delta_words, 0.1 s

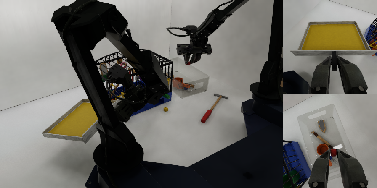R 214 537 1226, -10 84 53, 99 2 14, 15. L -89 499 728, -67 68 30, 40 0 91, 12. Camera 668, 0 50 87, 100 0 0

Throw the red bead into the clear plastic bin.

R left 15 down 10 away 36 tipnear 2 cw 3 tipright 1 close 15 L right 0 tipaway 0 close 12
